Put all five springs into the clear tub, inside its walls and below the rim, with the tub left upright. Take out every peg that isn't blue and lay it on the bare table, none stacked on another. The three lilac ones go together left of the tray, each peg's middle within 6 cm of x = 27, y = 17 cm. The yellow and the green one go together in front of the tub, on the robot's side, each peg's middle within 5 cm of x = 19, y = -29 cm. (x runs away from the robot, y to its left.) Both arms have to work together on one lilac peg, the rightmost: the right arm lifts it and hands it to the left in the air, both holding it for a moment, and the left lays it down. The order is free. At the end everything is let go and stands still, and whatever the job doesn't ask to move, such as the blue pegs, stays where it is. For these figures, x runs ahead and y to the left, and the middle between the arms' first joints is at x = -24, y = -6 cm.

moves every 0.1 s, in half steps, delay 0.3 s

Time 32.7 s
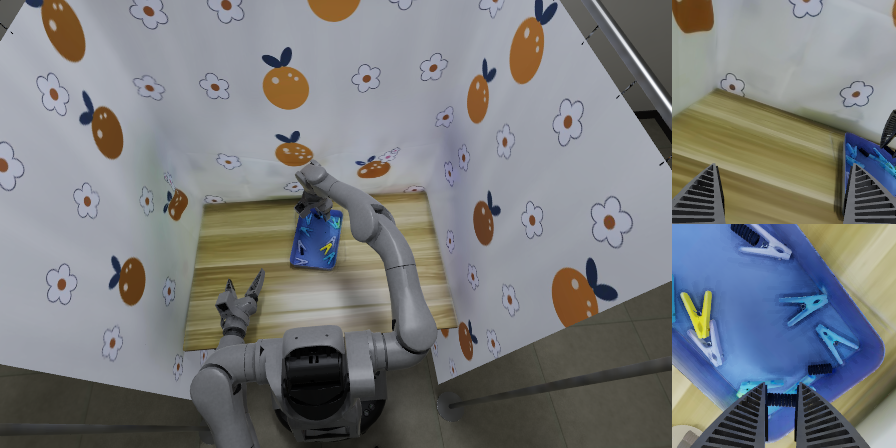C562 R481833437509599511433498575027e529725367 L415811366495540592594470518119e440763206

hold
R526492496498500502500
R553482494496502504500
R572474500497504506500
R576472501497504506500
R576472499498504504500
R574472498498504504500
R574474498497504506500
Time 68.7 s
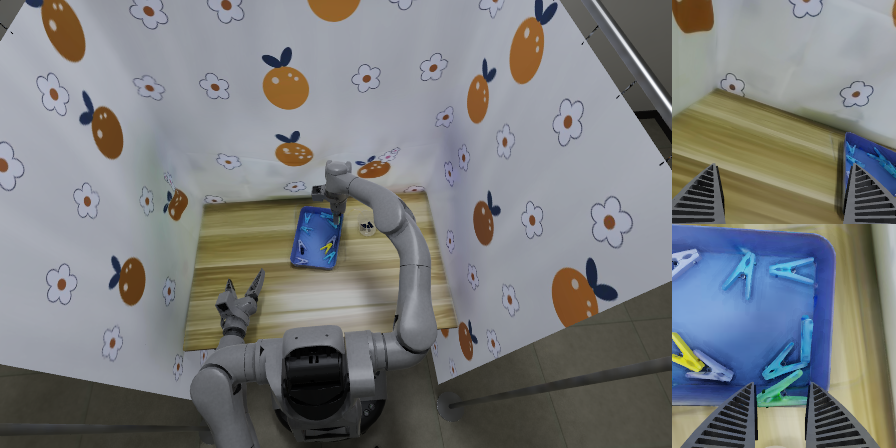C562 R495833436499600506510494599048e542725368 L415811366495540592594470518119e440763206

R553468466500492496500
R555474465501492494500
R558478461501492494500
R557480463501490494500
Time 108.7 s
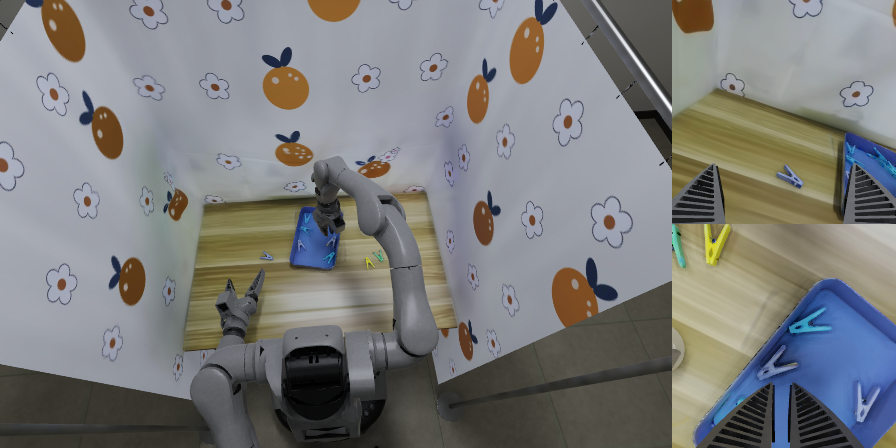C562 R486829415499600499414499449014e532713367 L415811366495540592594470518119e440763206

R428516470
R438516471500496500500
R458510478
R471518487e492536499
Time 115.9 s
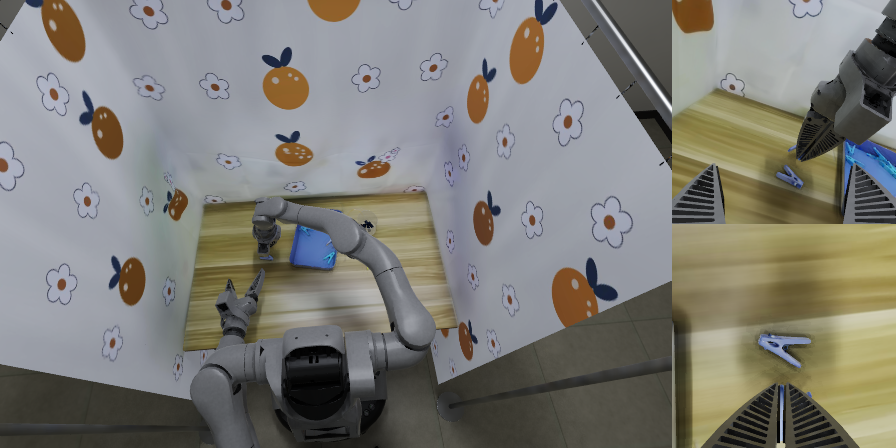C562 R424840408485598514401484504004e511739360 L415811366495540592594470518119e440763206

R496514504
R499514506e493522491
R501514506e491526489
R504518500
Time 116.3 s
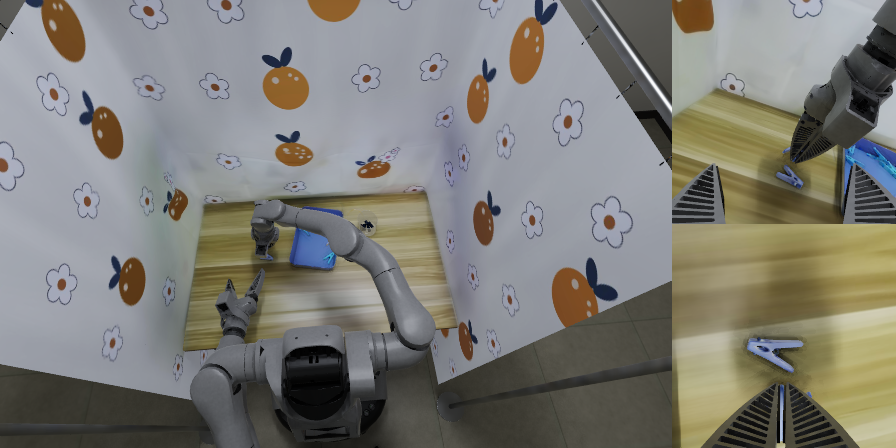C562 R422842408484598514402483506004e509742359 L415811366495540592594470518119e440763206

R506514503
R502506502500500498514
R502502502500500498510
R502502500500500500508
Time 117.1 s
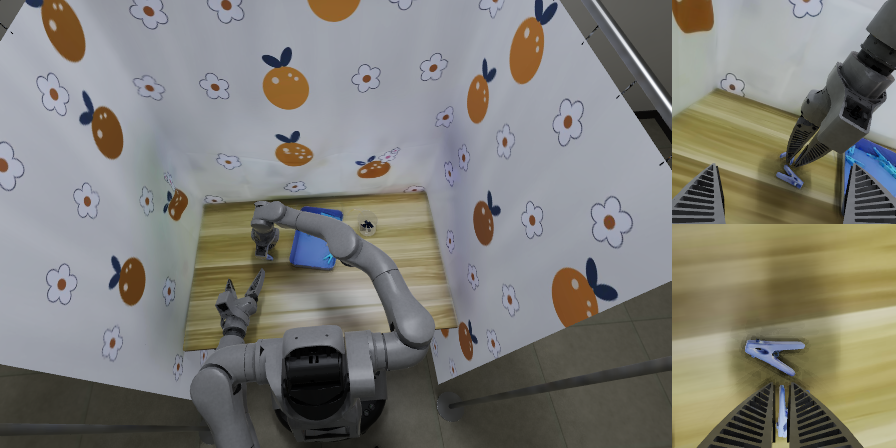C562 R422845408484598514402483506012e508746357 L415811366495540592594470518119e440763206

hold
hold
hold
R502488496
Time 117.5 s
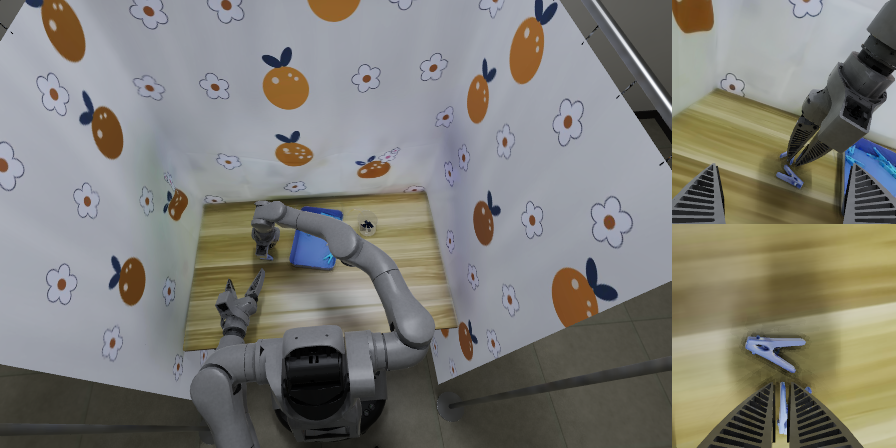C562 R422845409484598515402483507012e508745358 L415811366495540592594470518119e440763206

R504474494
R514446497500504498500
R524428498500506498500
R548440504498514500500
R569460510494520499500
R575474512494522497500
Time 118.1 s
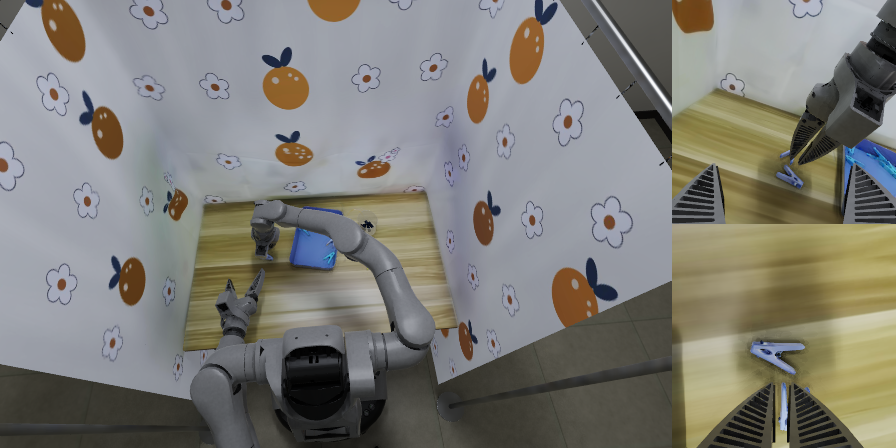C562 R423839406485598514402484507012e512741360 L415811366495540592594470518119e440763206

R573484512494522497500
R575496510492524497500
R579502513492526497500
R581504513492526497500
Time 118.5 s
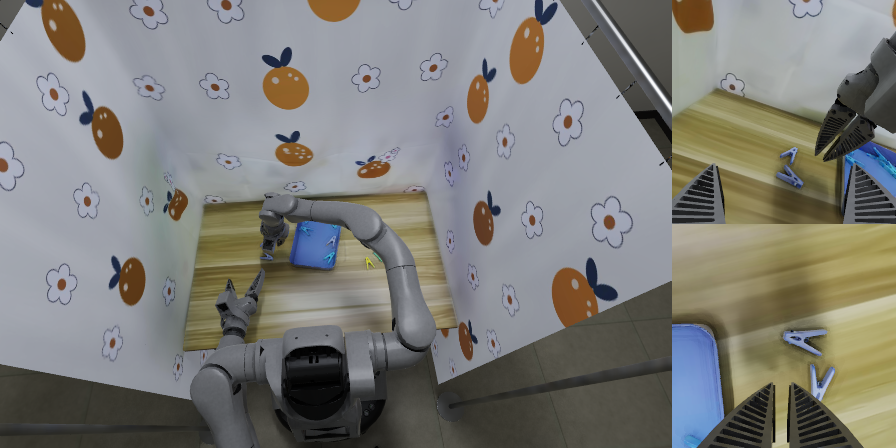C562 R435833407487598512403485519012e524734366 L415811366495540592594470518119e440763206

R583504511492526495500
R583506511492526495500e544474504
R582506509492526495500e542472504
R577498517494526496500
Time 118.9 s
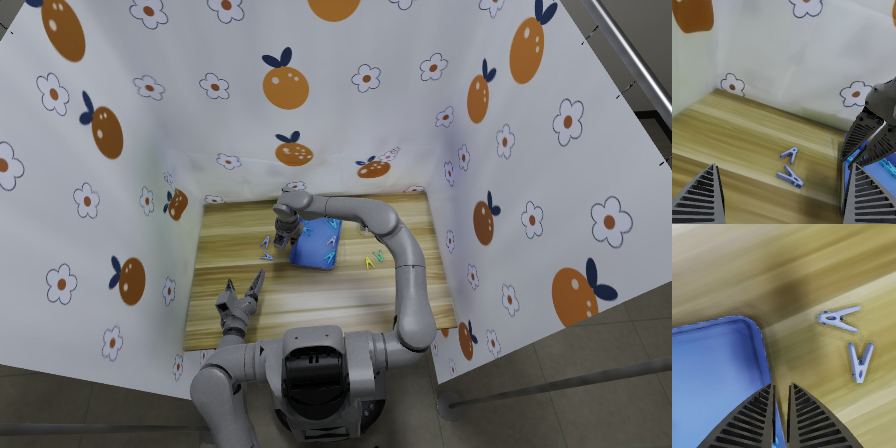C562 R449833408490599509407487535012e534732368 L415811366495540592594470518119e440763206

R575500514494524496500
R579504511494524496500
R572504506494524496500
R562502505494520496500
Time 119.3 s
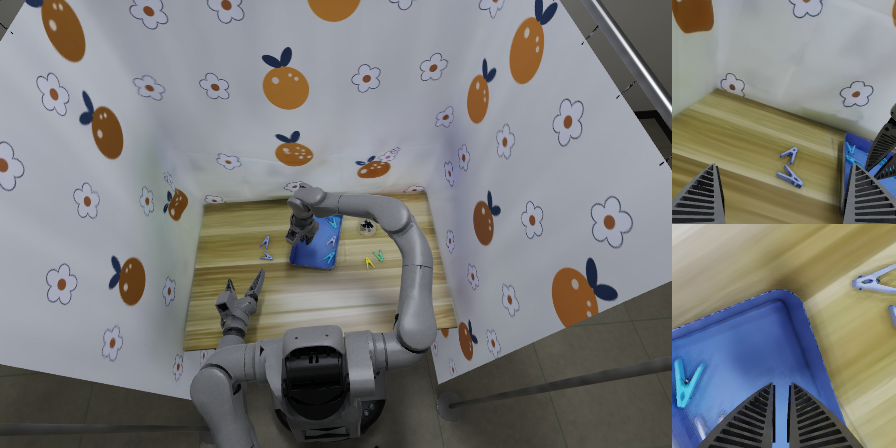C562 R464835410494600505414492550012e542728368 L415811366495540592594470518119e440763206

R550500504496516496500e520480498
R532500503498510498500e510476499
R515502507500506500500
R514512505
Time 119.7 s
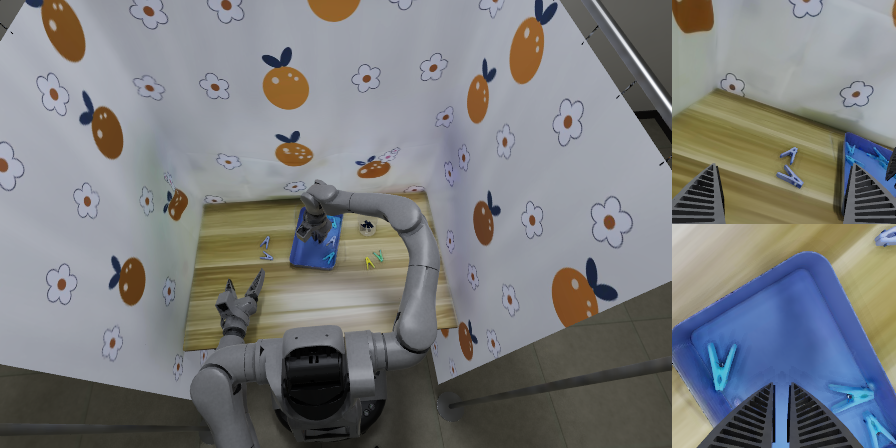C562 R477836411497600502422496562012e549728368 L415811366495540592594470518119e440763206

R514516501498506500500
R514516499498506498500
R512514501e496494500
R510514499e496490500
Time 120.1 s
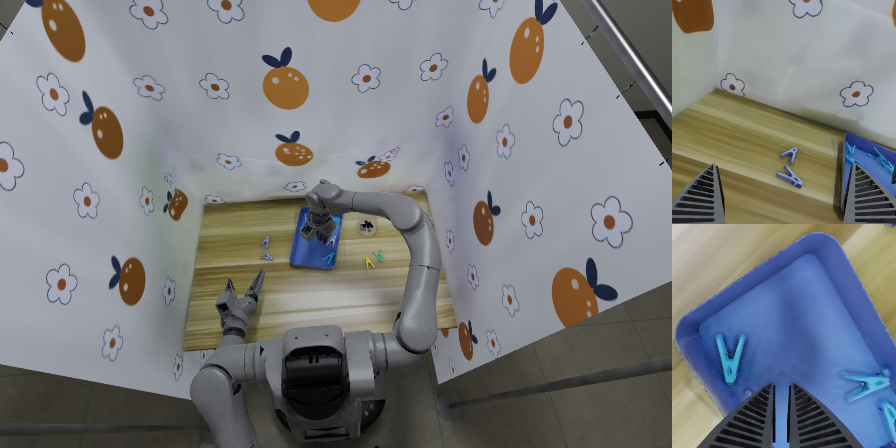C562 R480837412498600502424497565012e550726368 L415811366495540592594470518119e440763206

R506504503500502500500
R506504503
R508506503498504500500
R508506503
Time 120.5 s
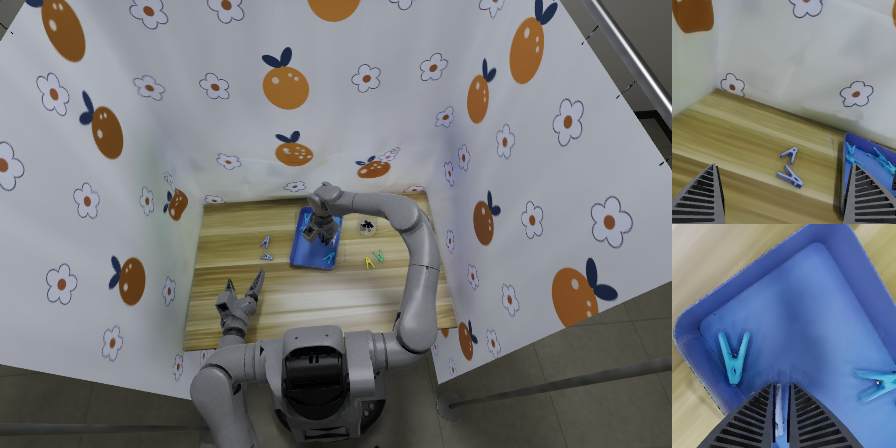C562 R482841412499600501425498566012e550726368 L415811366495540592594470518119e440763206

R506506499
R504504494
R504502496
R504502496
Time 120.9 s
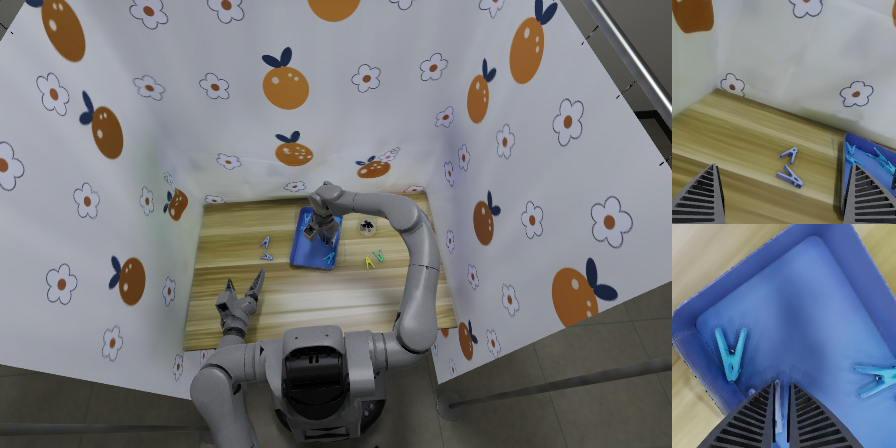C562 R483841413499600502426498567012e550726368 L415811366495540592594470518119e440763206

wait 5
R502502500
R502502498500498500500
R502504498500496500500
R500506498
R500508500502496500500
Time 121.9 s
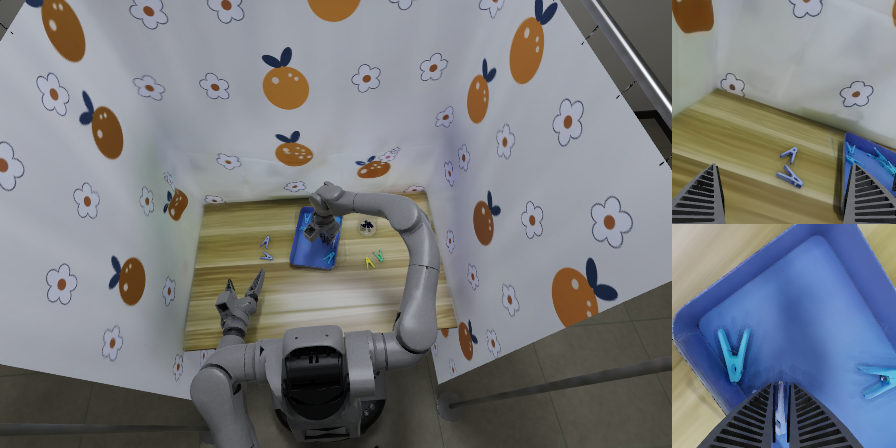C562 R484842412499600501426499568012e550726368 L415811366495540592594470518119e440763206

R500510502
R500512502
R500512504
R498510504e492496501
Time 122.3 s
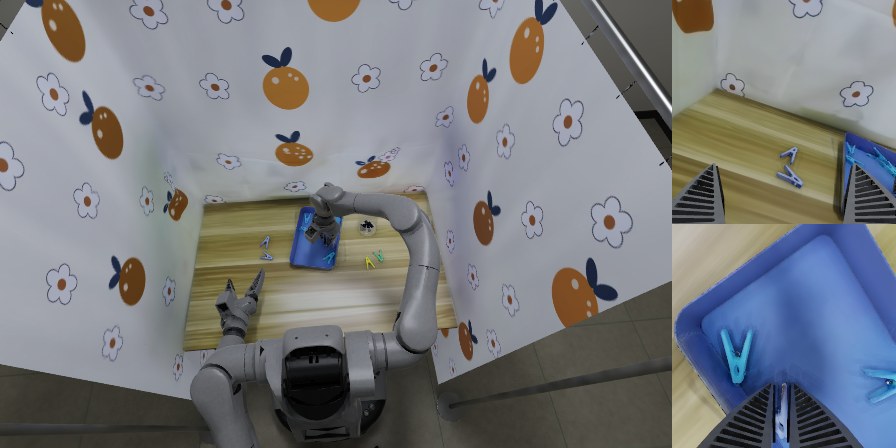C562 R484843412499600500425499566012e551727368 L415811366495540592594470518119e440763206

R498510504e490494501
R494502505
R494498505
R494498503500498500487
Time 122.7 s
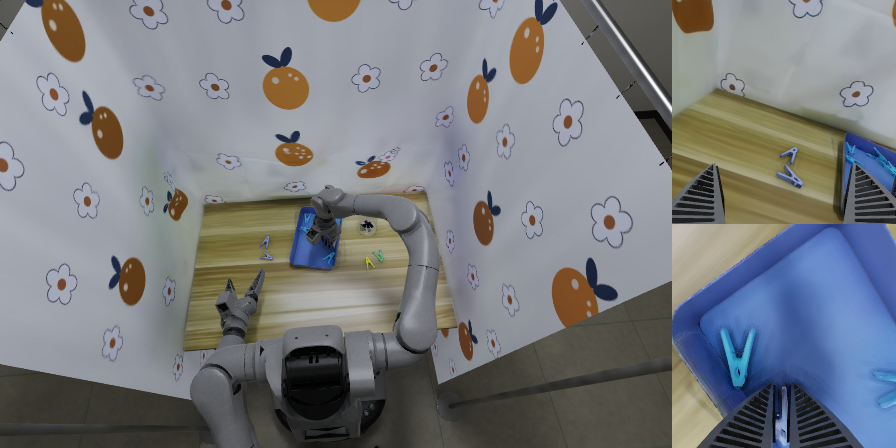C562 R485846411499600500425499566012e550727368 L415811366495540592594470518119e440763206

R496498504500498500487
hold
hold
hold
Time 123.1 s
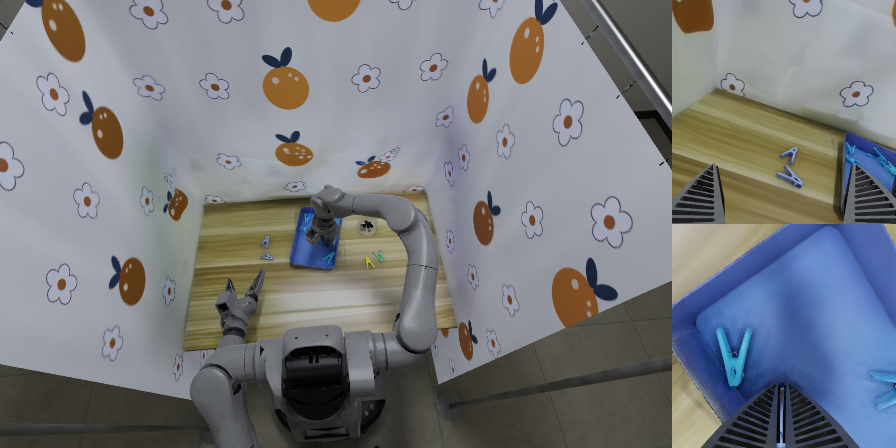C562 R484846412499600501425499566004e550727368 L415811366495540592594470518119e440763206

R498496500
R498492500
R498482500
R500474502
R497464506
R497458506
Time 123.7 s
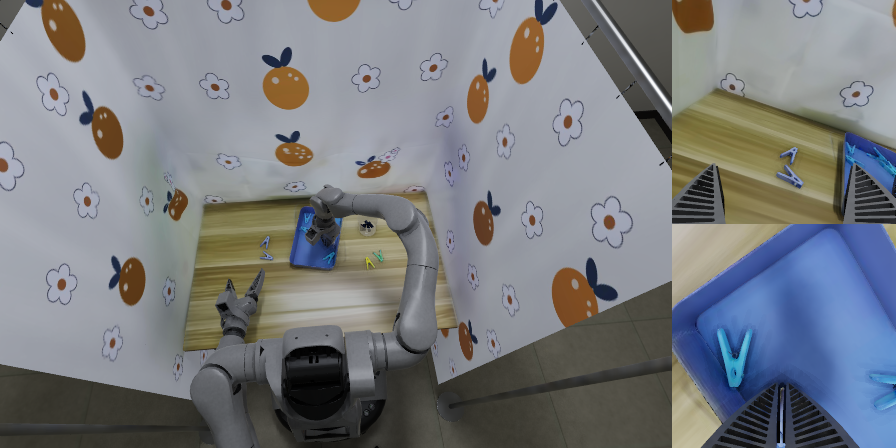C562 R484845411499600500424499565004e550726368 L415811366495540592594470518119e440763206

R497450506
R498444504
R497460506
R499480506
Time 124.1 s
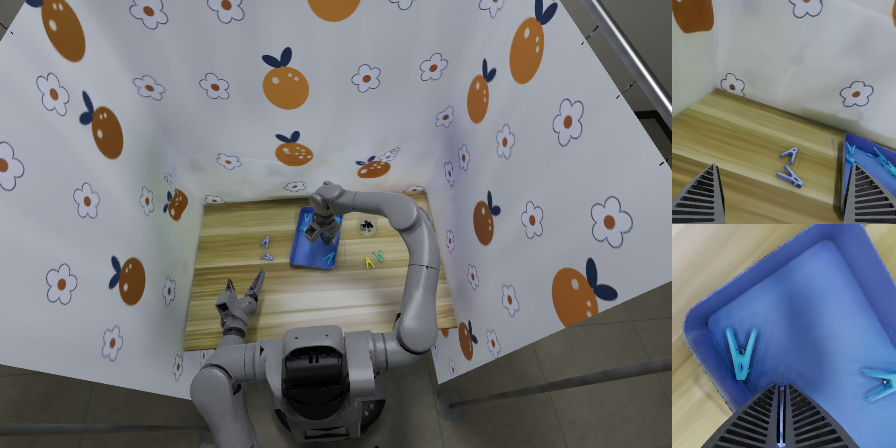C562 R484840411499600500424500565004e550723368 L415811366495540592594470518119e440763206

R500494504
R498494504
R498494504
R498496502
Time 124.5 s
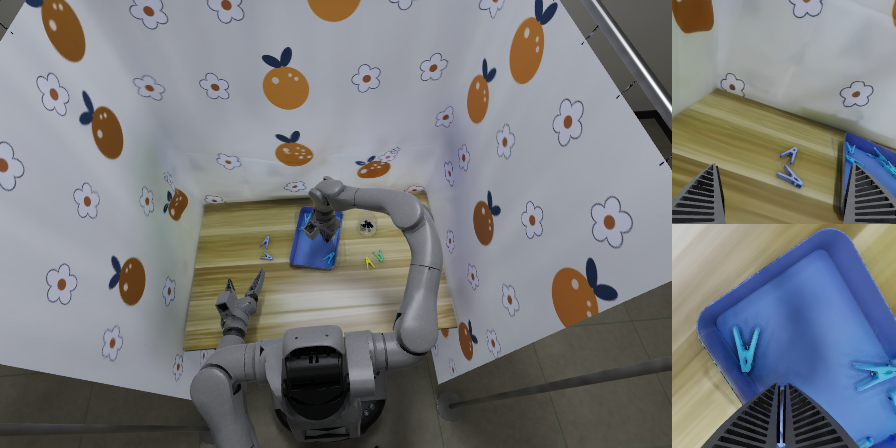C562 R484834412499600500424499565004e551720367 L415811366495540592594470518119e440763206

R498496502
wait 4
R498498500500490500497 L504502502500502502500
R494496497500480500497 L508502505
R490496499502468500497 L510504505498504502495e452502494
R490496497502462500497 L508504505498504504495e438502493
R490496495500460500497 L514504505498506504494
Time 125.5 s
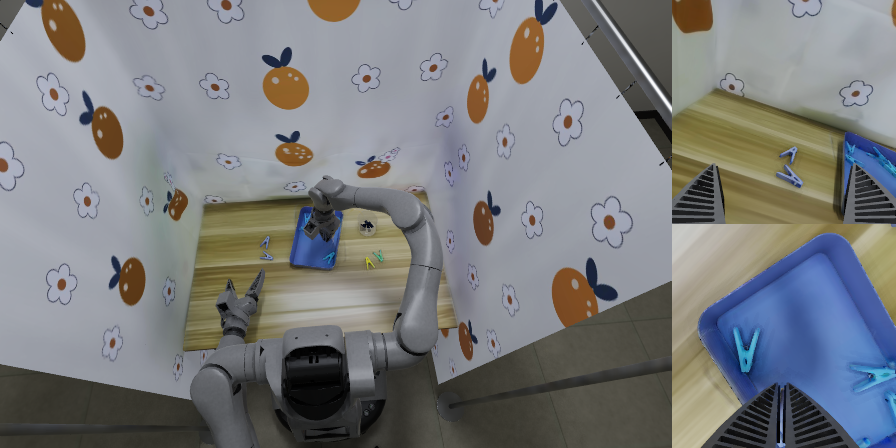C562 R483833411499600500422499562004e551719367 L415811367495540592594470518119e439763206

R492496497500460498497 L513504507500506502500
R492498495500460498497e482492502 L511504507500506502500e460504501
R489500493500460500497e480494502 L512506505500506504500e456502500
R488496497500460500497 L511502507500506504494
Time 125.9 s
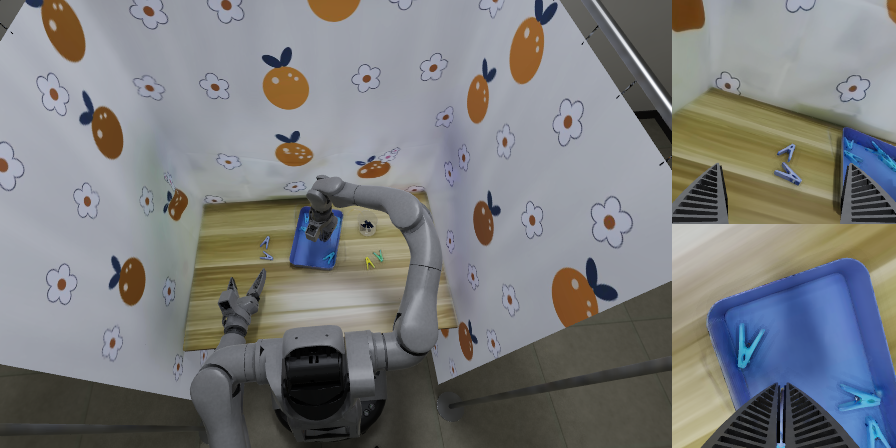C562 R481831411498600500409498541004e550719368 L417812367497541591595472516112e431763205

R488496497500460500497 L511502507500504504494
R486500495500460500497 L511504507498504504493
R485500491500460500497 L513506507498506504500
R485500491500460500497 L513504509497508506493e467512509
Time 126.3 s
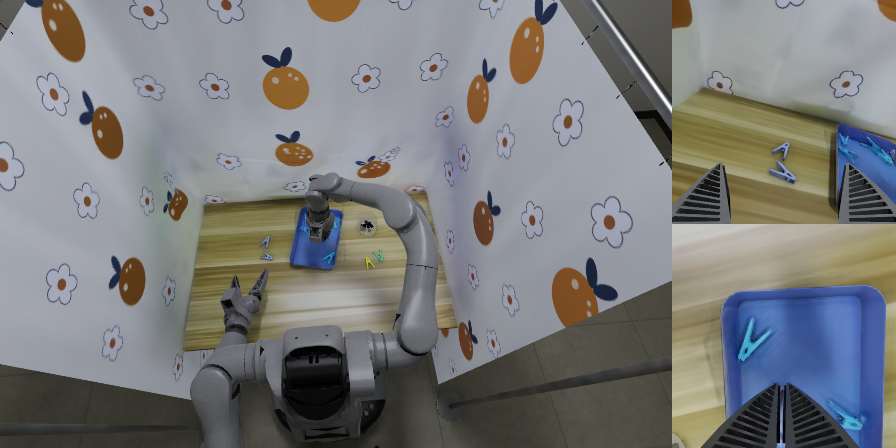C562 R479830410499600500401499514004e547718368 L419812369499541591596474513107e426764206

R485502491500458500497 L513506509499508506500e465510509
R487502491498458500497 L517506510500508504494
R487502489498460500497 L515506509500506504500
R487502489498460500497 L513506507498506504493
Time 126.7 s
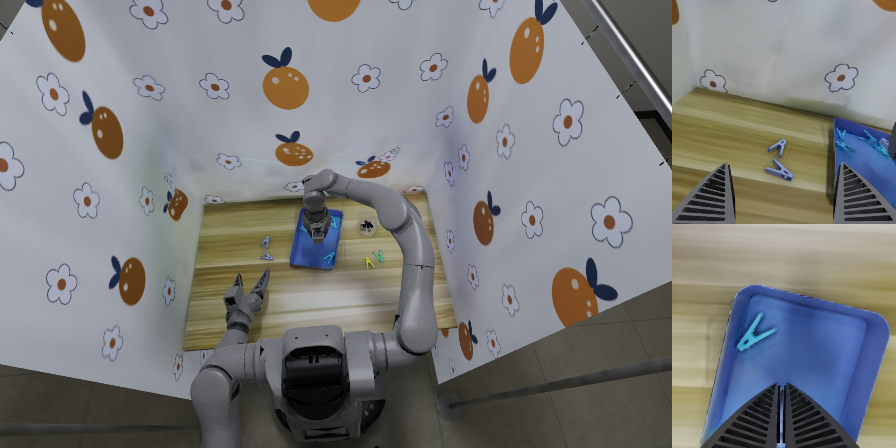C562 R476829409499600500401499487004e542720368 L421813370501543590597478509098e422767207

R487502489498460500497 L513508507497508506495
R487504489498460500497 L513506509499508506493
R487504487498460498497 L513504509499506506500
R489504485498460498497 L515508507498506504494
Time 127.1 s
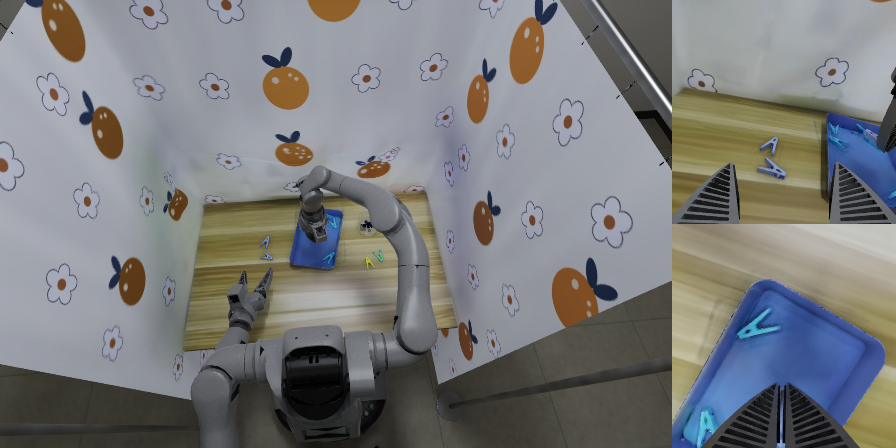C562 R474828408498600500409498459004e537722368 L424815371504543590598480505089e418769209

R487506485498460500497 L513508507498508504500e471510514
R489506485498462500497 L513504509500508504493e467508513
R491508483496462498497 L515506507499508506495
R491508483496460498497e474492496 L515508507499508506493
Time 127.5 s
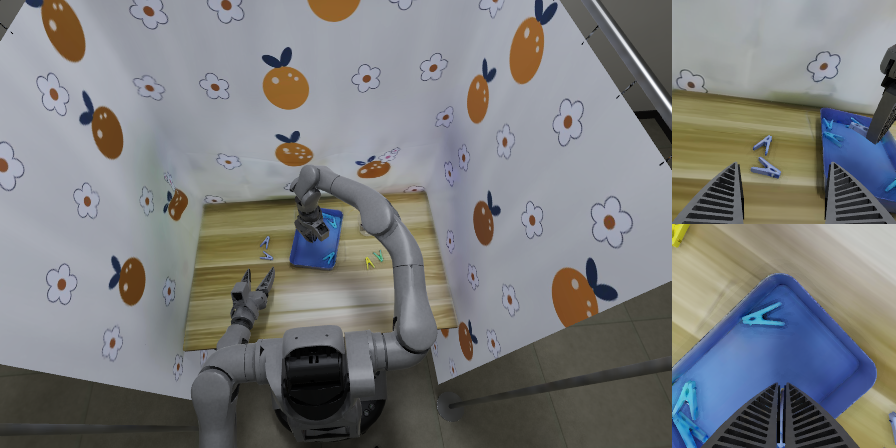C562 R470827407499600500424499435004e530725368 L427816373507544589599483500081e415771211

R489504483498460498497 L513510507500506504500
R489498491500460498497 L515510507498506504493
R485498491500462500497 L515508507497508506500
R483498490500460500497e498456498 L513504509499508506493
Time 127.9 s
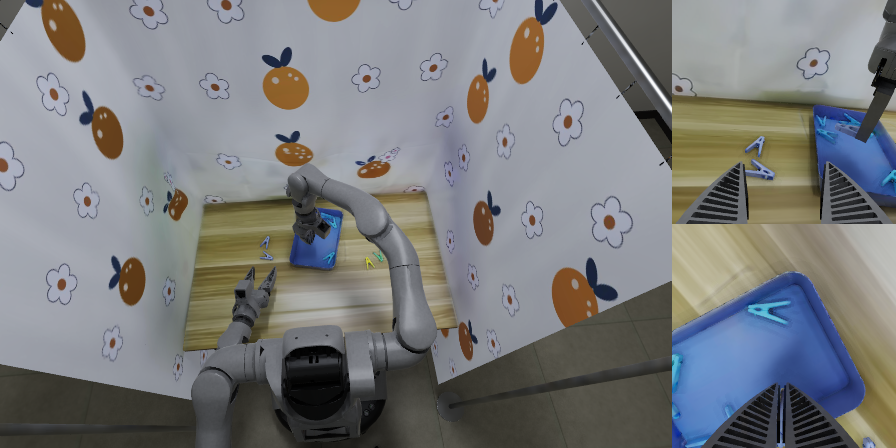C562 R468828405499600499444498417004e525727367 L430816375510544589599486495072e410773214

R489498493500460500497e496448496 L513504509502508504500
R482490500502460500497 L515508509500508504493
R484494499502460500497 L515506509499508506500
R486498495500460500497 L515506509499508506493
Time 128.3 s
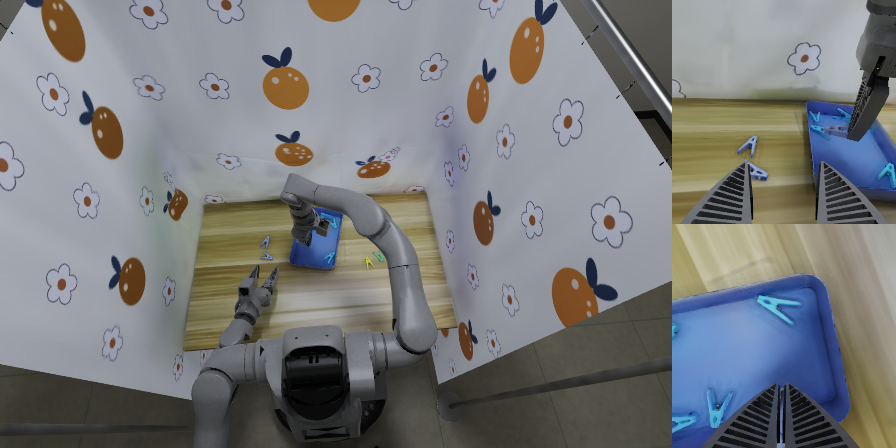C562 R466829403500600498469498405004e524722366 L432818376513545588599489491062e407775217

R488500495500460498497 L513508509500506504500
R488500495500460498497 L513508509500506504494
R487500493500460500497 L513508509499508506500e472504520
R488500495500460500497 L513508509499508506493e470502520
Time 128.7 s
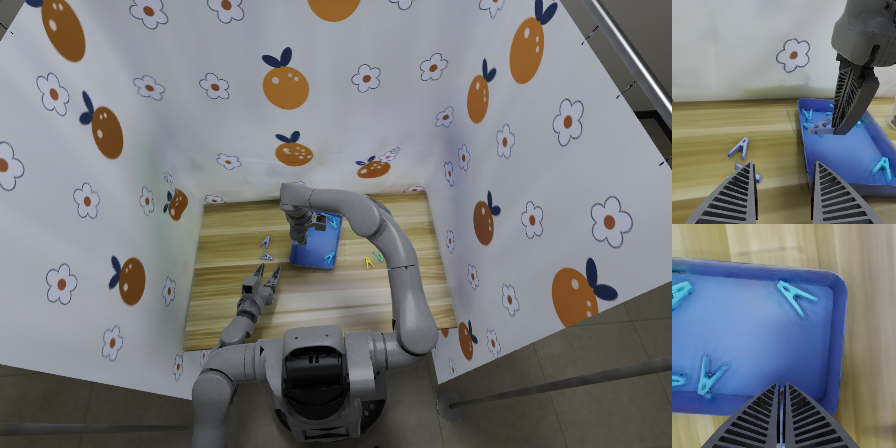C562 R463828403499600498492498400004e524716366 L435818378516546587599492486054e404777220

R490500495500460498497 L515508507500508504495
R491500493500460498497 L515510509500506502495
R491502493500460498497 L515512513500506502500
R491502493500460498497 L513512517500506504487
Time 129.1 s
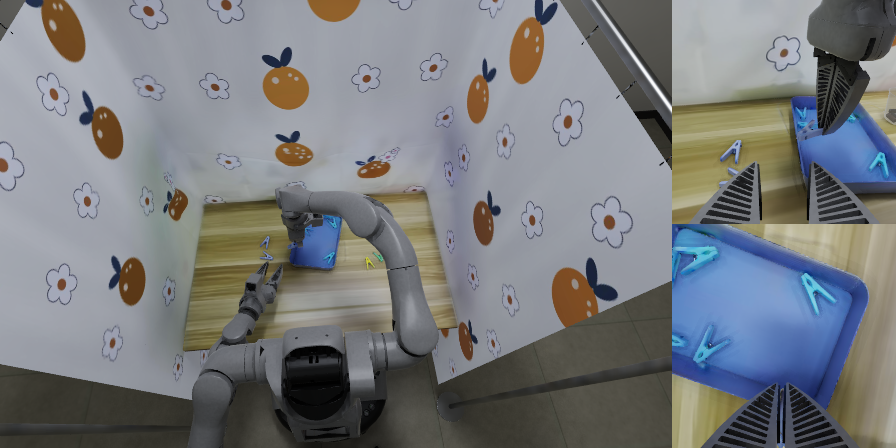C562 R460828402500600498524498403003e524712365 L438820380519546587598496481045e399778224

R491502493500460500497 L513512517500506504489
R493502493500460500497 L510512519
R494502496500460498497e494486496 L510512519502504502500
R494502496500464498497e490488495 L509510517502504504500
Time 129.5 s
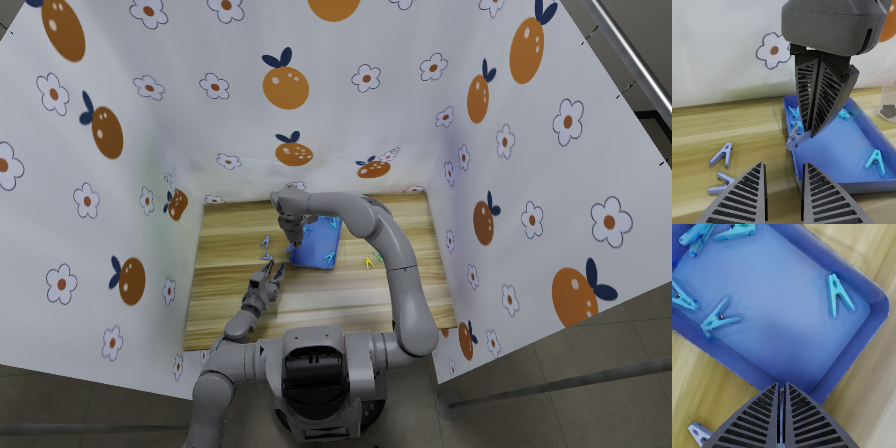C562 R456828401500600499550499413003e523711365 L441822382521547586597497477032e397781228

R492498497502468498497 L509506515
R498500500502476498497 L507504515
R502502500500486498497 L501506508
R504502500500488498497 L499506506500502502500
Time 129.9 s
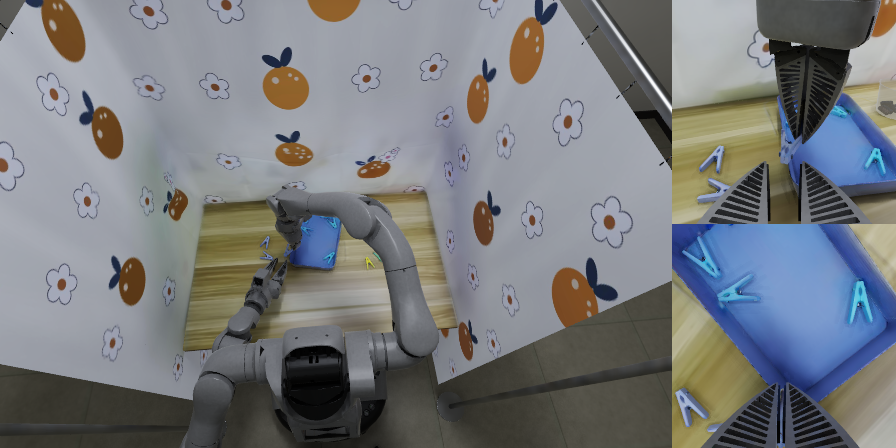C562 R454828400500600499570499429003e522709364 L443824385523546586597498475029e395783232

R504502502500484498497 L501508506
R502504500500482498497 L503506508500502502500
R502506498500482498497e490496495 L505506508
R504506496500486496497e488494495 L501506506500502502500
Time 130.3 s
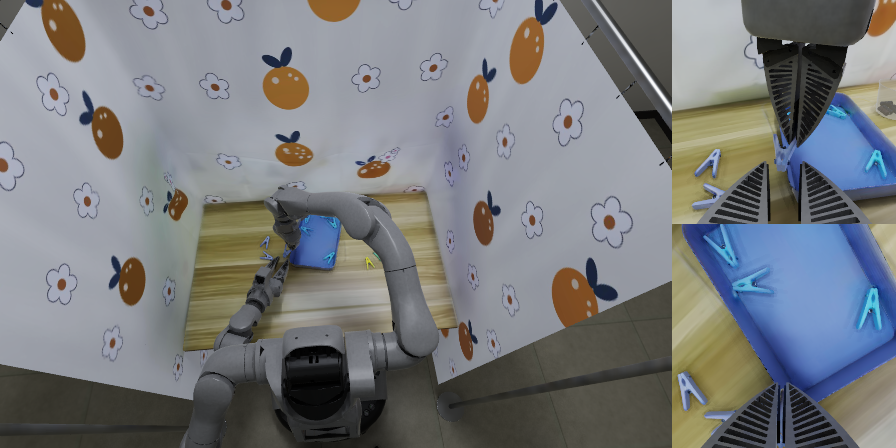C562 R452827400500600499578500438003e522709364 L444824387524546585597499474029e395785234

R500500500500494498497 L498504504
R504500502 L498502502
R508502503
R508504501
